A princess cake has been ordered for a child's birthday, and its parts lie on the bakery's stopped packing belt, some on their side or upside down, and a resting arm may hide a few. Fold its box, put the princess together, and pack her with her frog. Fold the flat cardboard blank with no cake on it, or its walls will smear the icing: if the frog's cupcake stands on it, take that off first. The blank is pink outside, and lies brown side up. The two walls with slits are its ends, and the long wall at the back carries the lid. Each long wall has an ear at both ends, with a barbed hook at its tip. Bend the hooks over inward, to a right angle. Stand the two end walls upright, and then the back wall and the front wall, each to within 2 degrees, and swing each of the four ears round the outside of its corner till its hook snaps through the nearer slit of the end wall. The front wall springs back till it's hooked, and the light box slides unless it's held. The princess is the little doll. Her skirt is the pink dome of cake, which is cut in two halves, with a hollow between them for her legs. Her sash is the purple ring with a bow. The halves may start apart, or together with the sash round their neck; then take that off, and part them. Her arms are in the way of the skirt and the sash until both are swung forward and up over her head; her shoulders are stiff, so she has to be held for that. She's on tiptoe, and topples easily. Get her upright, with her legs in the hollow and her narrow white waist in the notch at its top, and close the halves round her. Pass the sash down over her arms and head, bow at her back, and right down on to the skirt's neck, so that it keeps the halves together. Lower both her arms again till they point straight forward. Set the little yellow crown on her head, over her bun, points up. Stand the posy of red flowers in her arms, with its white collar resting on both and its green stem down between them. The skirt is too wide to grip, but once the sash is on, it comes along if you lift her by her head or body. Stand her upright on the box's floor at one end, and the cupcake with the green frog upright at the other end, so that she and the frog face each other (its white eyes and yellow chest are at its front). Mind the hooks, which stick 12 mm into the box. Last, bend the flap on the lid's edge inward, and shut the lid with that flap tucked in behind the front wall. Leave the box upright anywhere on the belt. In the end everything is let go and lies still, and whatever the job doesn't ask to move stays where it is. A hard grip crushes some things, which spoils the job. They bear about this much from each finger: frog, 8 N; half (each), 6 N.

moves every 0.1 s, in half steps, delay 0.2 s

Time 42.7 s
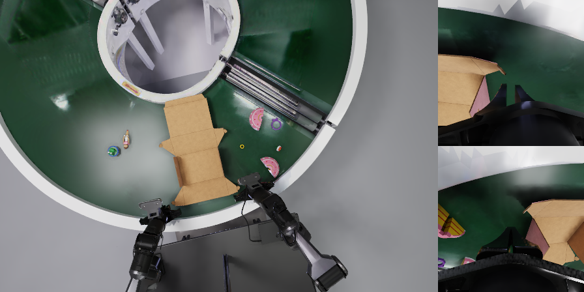C587 R529776228473594521408481465000 L450774204501592539404511476005

R496522490492500499500 L507536496495496491500
R496518493493500498500 L507530499495496491500
R498512494 L508524501495496491500
R497506497 L508520503495496494500
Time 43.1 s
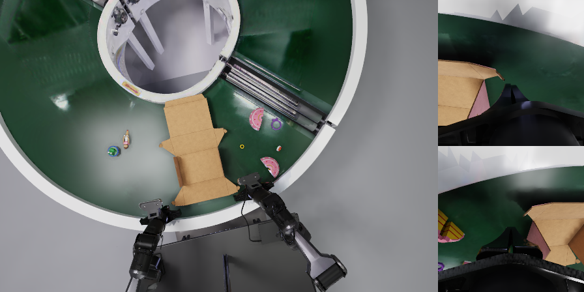C587 R529778227473594519408481466000 L450776203502592539404512477000

L510520502495496494500
L508520501495496494500
L508520503495496494500
L507516502496496495500
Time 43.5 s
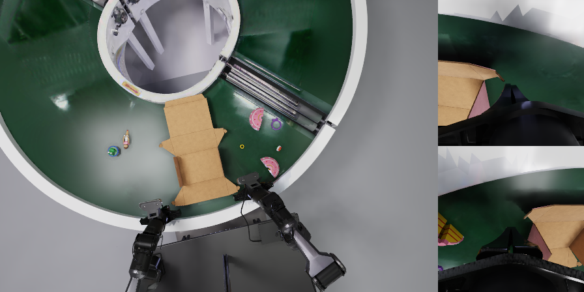C587 R529779227474595518408481466000 L450777203503592539404513477000

L503512500
L502506499
hold
hold
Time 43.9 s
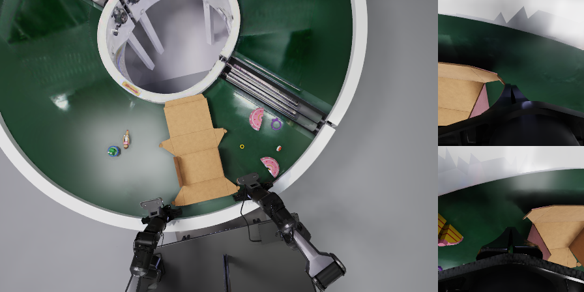C587 R529779227474595518408481466000 L451779203504593538404515475000

hold
R498510486498506501500 L490510506500508500500
R493522471498514501500 L479522513498514501500
R496532477498512501500 L481530511498514501500
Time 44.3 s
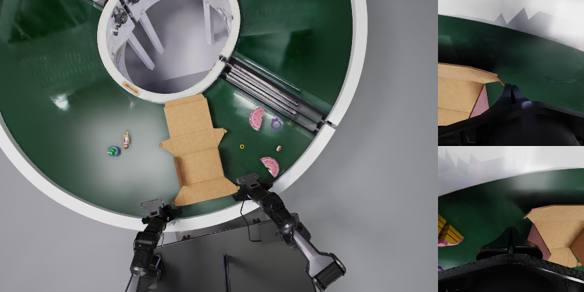C587 R529779226474595517408481467000 L451779203504593537404515475000

R498532491503508500500 L490534506500510500500
R501530504 L498534501
R502532506 L500534500
R504524505 L501520502
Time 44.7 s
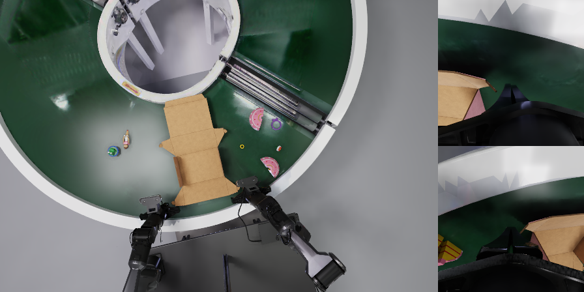C587 R528784222474595517406479473000 L448784204507593536403514481000

R503512503 L501508502
R493504501 L510500502
R486500499 L517498504
R480500499502498496500 L522498504500498503500
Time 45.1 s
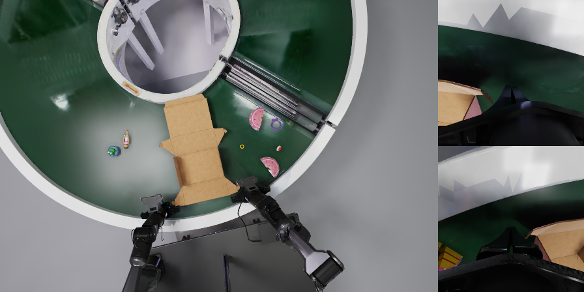C587 R528787223474595518406479474000 L448787205507593536403515481000

R479496503503500495500 L524496506
R484494506505500496500 L518494508501498504500
R488492505506500489500 L515490511499498511500
R490492504507502481500 L518490511499498517500
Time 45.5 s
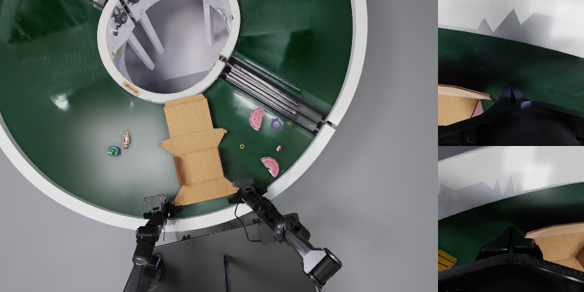C587 R525788222476595518405481474000 L451788204505593535403513479000

R491492505507502481500 L514490507497498518500
R494490505507506475500 L510490505496494522500
R495490507509506471500 L510488505494494527500
R499490508507504478500 L507488505496494522500
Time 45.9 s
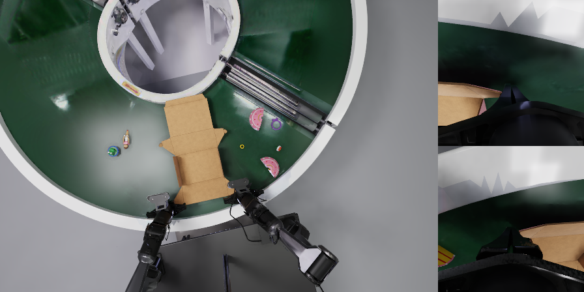C587 R522788221483597520404489475000 L453788206498594534403506478000

R498488510506502489500 L507486505501498513500
R497488508506498498500 L508486506
R497488508504498499500 L508486506
R494488508506496500500 L508486506
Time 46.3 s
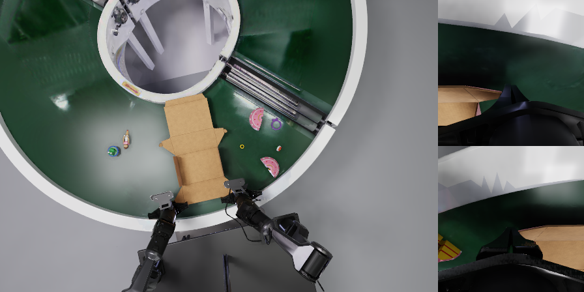C587 R523788221495598521402500478000 L453788206487594530404494474000

R494488508506496500500 L508486506
R495490507506498500500 L507488508
R494492505 L505490506
R494494502 L504494505
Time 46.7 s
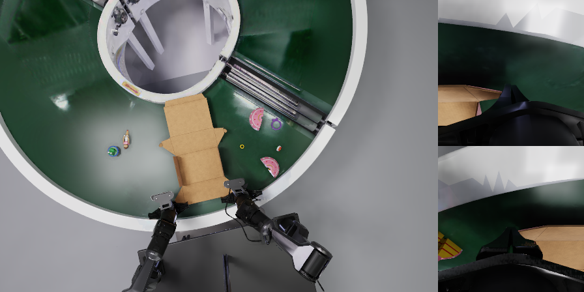C587 R523788222496597522403501478000 L453787206486594530403494475000

R494494502 L503496503
R496496501 L501496502
R496496501 L501496502
R497498500
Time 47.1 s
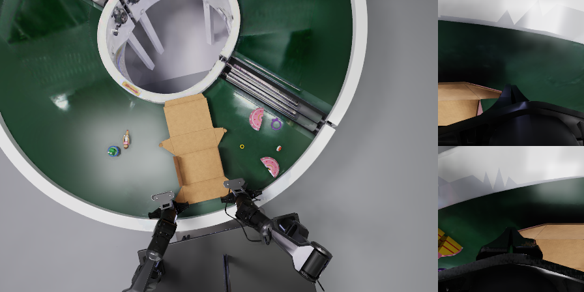C587 R523787222496597524403502478000 L453787206486594531403493475000

hold
hold
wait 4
R508478503 L492478499
R517454507 L483456499
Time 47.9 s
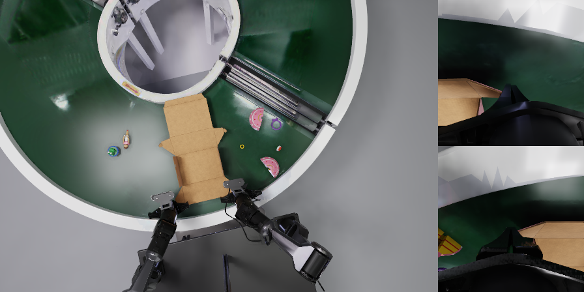C587 R523787222496597524403501478000 L454786206486594532403494475000

R517442528501498502500 L473442515502500499500
R520442544498498501500 L464444532500500497500
R517464562498498501500 L457464551500500497500
R516484571499498498500 L456482562502502499500
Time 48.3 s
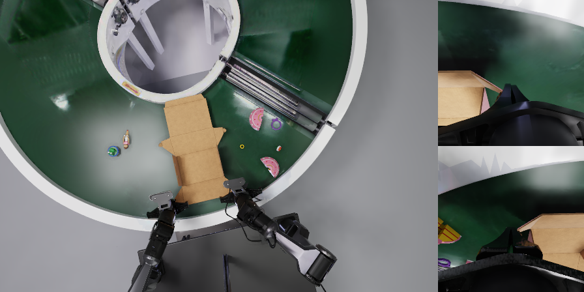C587 R521779226490596527403496476000 L454779210489593536403498476000

R513498576497498497500 L457498569499502498500
R507508581499498498500 L458506574499502498500
R501508584498498501500 L459506578502502496500
R498508586500496503500 L462504581505502496500
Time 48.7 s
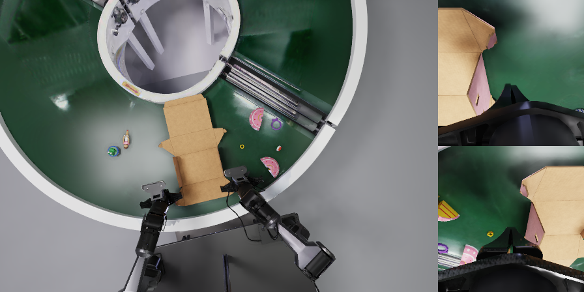C587 R520774238486595528403493475000 L449774221492592539403501477000

R501508562 L469504556
R501508562498498504500 L471504555502500496500
R501506568498498504500 L468502560502500496500
R497502582501498507500 L465500573503500495500
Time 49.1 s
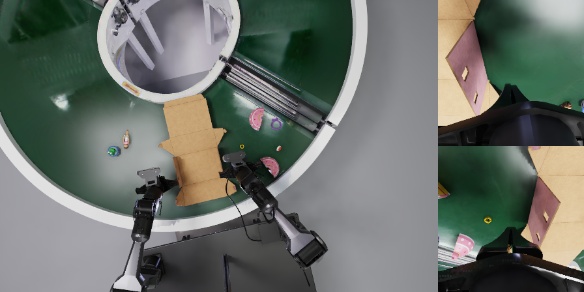C587 R518774251483594529404491473000 L445774233495591542402504479000

R500502561 L471500552
R500500561500498506500 L470500550503500495500
R498500568501498507500 L468498557503500495500
R498498576501498507500 L464496568505500493500
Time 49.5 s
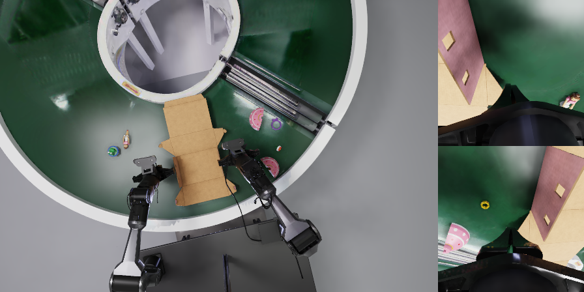C587 R516775262480593530405488472000 L442775245498590544402507481000

R499500569501500507500 L466496564506502495500
R500500558501500507500 L470498550503500495500
R504500544500500506500 L473496539503500495500
R505496536 L477494531
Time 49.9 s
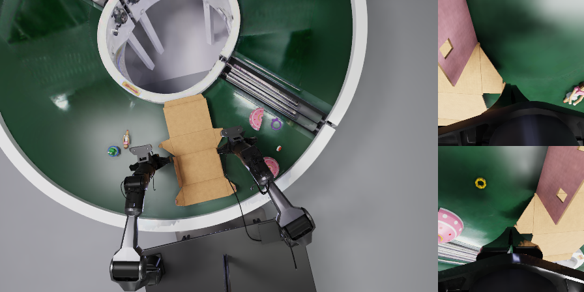C587 R514776274476592531406485470000 L439776256500588547402510482000

R505494527500500506500 L480492523505500496500
R507494520 L483492517
R509494513 L482492513
R509492513500500506500 L482488516505498496500
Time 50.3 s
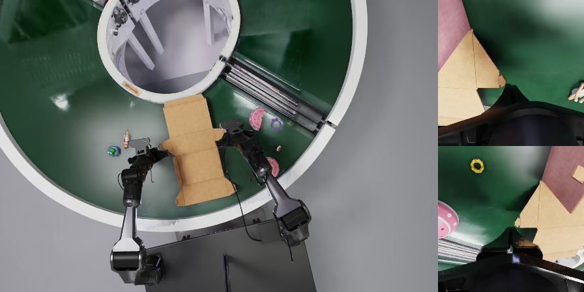C587 R512778281474591532406484470000 L437778262502588547402512483000

R509490511 L482484513505498496500
R508490512 L484484512505498496500
R507488515 L484484512505498496500
R508484512 L484484509
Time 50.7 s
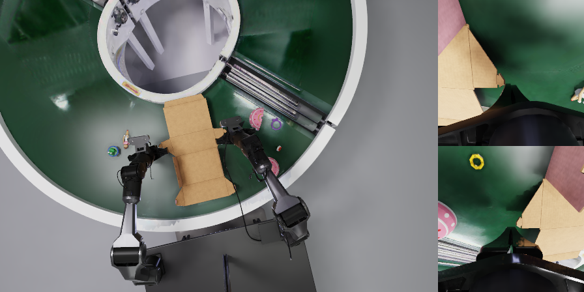C587 R512780282473591531406483469000 L436780264503588547402512483000

R509482508 L484482503
R510482502 L486478499
R510480502 L487476498
R508482501 L487476498
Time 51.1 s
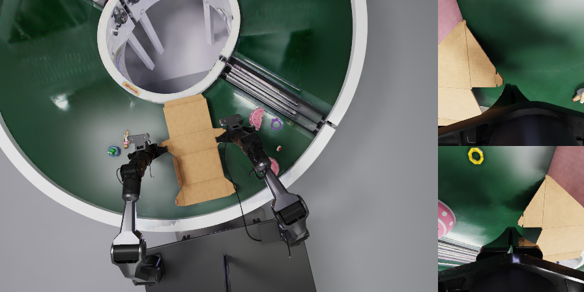C587 R512781284473591531406483469000 L436781266503588548402513483000

R508482501 L487476498
R508482501 L490478498
R506484498 L493480498
R503488497 L499486498
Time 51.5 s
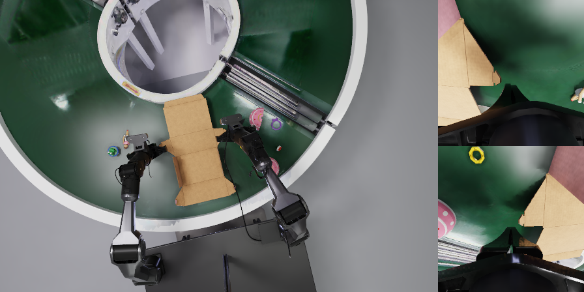C587 R513780285473591531406482470000 L435780266504588548402514483000

R502494496 L500494497
R502498496 L502498499
hold
hold
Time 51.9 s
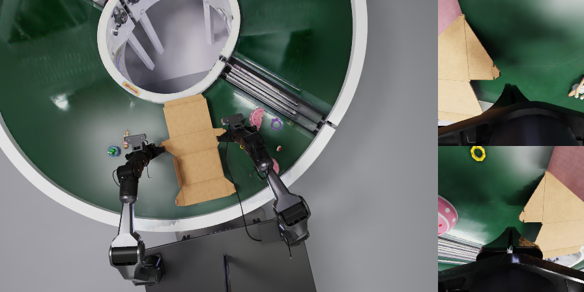C587 R513778285472591532407481470000 L434778266504587549403514482000

hold
hold
R500518500 L499516498
R500534500 L499530498
R498542501 L497538500
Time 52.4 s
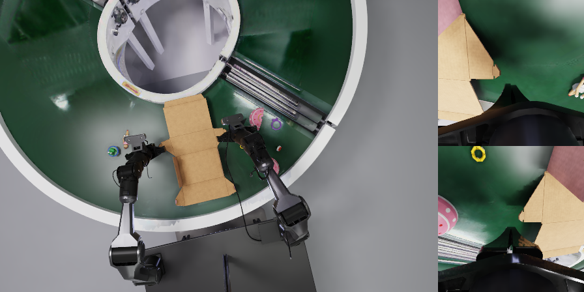C587 R513778284472591531407481470000 L434778266504587549403514483000

R498544504 L497538503
R497544505 L498540504
R497546505 L498544504
R497534505 L497536503
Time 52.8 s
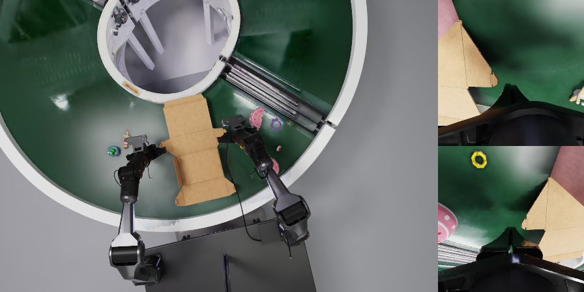C587 R513783284472591531407481470000 L434782265504587549403514483000

R497524505 L497526503
R489514502 L507516505
R482512500 L514514507
R476510497502500499500 L521512506500498503500
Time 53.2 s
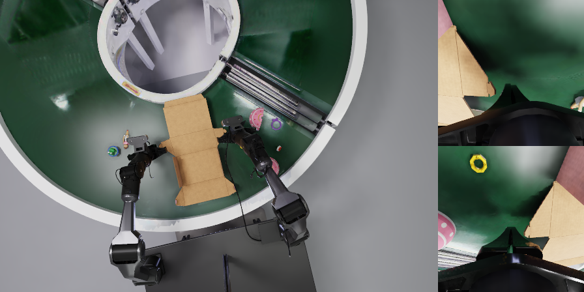C587 R513786284472591531407481470000 L434785265504587549403514483000

R472508498502500496500 L521510509500496506500
R477506501 L519510510500498506500
R481506503505504488500 L518508508499494511500
R483506499505508482500 L515506508496492517500
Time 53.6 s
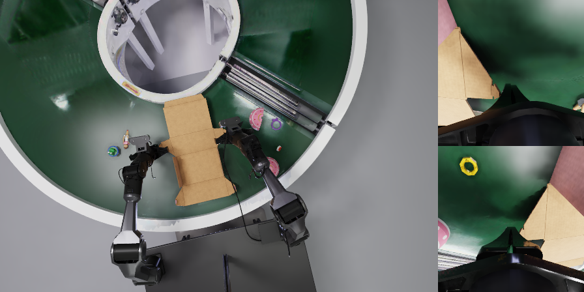C587 R511787283472591531406481470000 L436785265503587549403513482000

R486506499504508483500 L515506505496492517500
R486506496504508478500 L515506505494492521500
R486508496505510472500 L514508504493490525500
R492508499504508478500 L508508503493492522500
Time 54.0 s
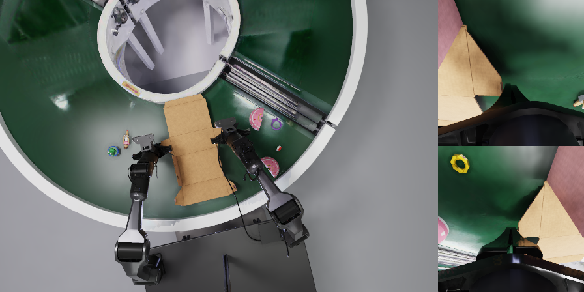C587 R508786283479592534404489473000 L438785266495588548403506478000

R497508503505504485500 L504510502495496515500
R498508501503500492500 L500510500498498510500
R500506503503500495500 L498508501500500506500
R500506503503500495500 L500510500
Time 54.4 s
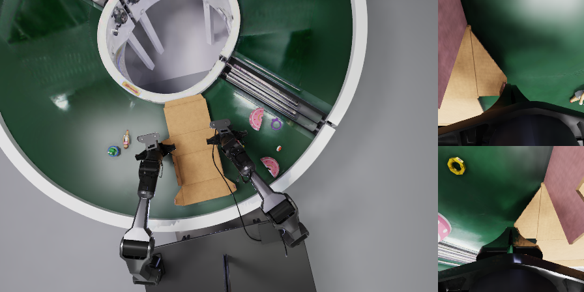C587 R507786282489593536403497477000 L440785267485588545404498474000

R500506503502498493500 L500510500
R500506503 L500508500
R500504500 L500508500
L500506500
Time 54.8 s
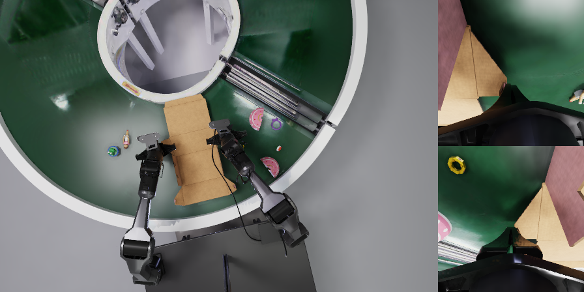C587 R507787282491593537403499477000 L440785267484588545404496473000

hold
hold
hold
hold
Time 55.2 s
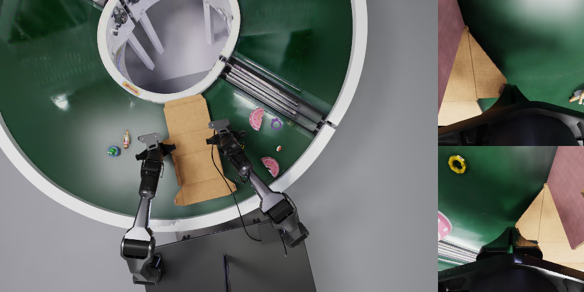C587 R507787283492593537403501476000 L440786267483588545404495474000

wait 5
R505480503500500503500 L492476497
R514460507 L485454495500502500500
R508456512496498517500 L489428491503510500500
R502454517495498528500 L499404490507516499500
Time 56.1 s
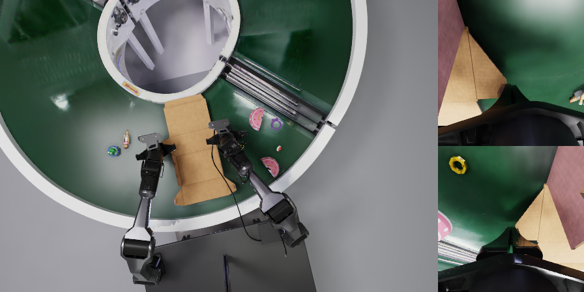C587 R507787282492593536403501476000 L440786266483588545404495474000

R494462521495498534514 L516394488510520499500
R487470522495498534508 L529398485513522499500
R483474523498498531500 L535410483510520499500
R480476523499498533500 L555430478511522498514
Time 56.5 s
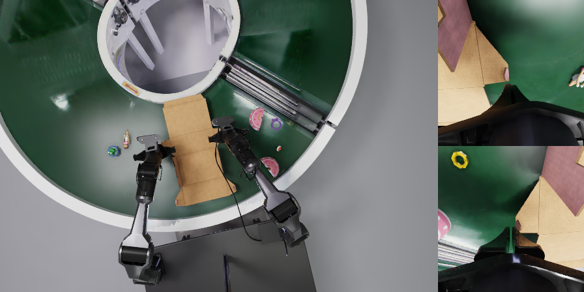C587 R508783284482593531404489476006 L441775265487587548402495483000

R480482523498498531505 L573450474509522498505
R480486526496498532505 L583462470511524498500
R486488520500500524500 L556474483509516498500
R486488520500500524506 L558480484510516496510
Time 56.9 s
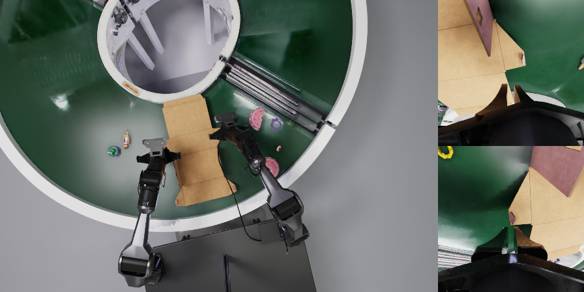C587 R505781285468591528407475474009 L450766261493585552400496494004

R483486520500502527506 L565482483510516496511
R482488521497502530500 L574484478513520497506
R479486524496502532507 L585484476513522497512
R477484525496500535507 L585486476513522497511
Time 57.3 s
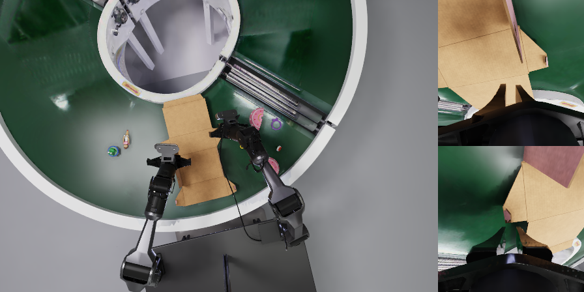C587 R503781287459588525410465474015 L461765257499584555400496504011

R479482524496500532500 L568486483513518497506
R480480523496502532506 L563500484513518497512
R480480523495502534506 L563512484513520497512
R477480520493502535500 L563520487514520498506
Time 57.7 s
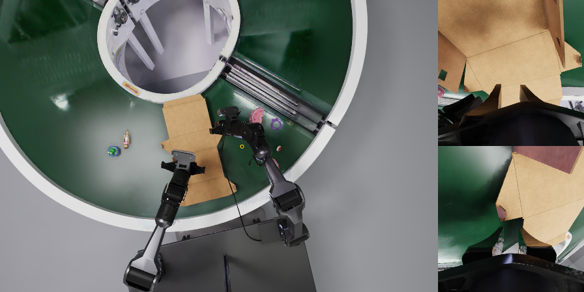C587 R500782289448582522416453474023 L474766252507582558401497516024

R476478521493500541506 L556536491514522498512
R472476519491498545506 L546548497516522497511
R476474515493498538500 L527536503513516497506
R478470514493498535500 L519538507510514496512
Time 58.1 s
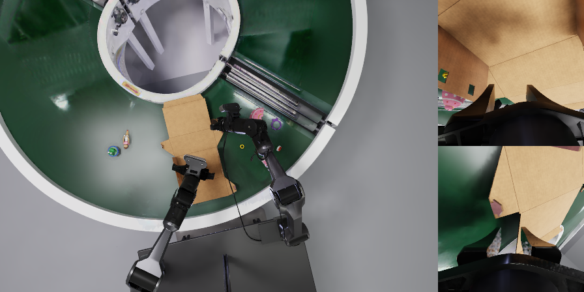C587 R497783292437575519423441476031 L484772248514579560404497526041

R478468511493498535500 L516542510509512498512
R482466507494498529500 L516548510509510498511
R487466503494500524500 L511552509506506498506
R490466501496500517500 L509548511505502496500
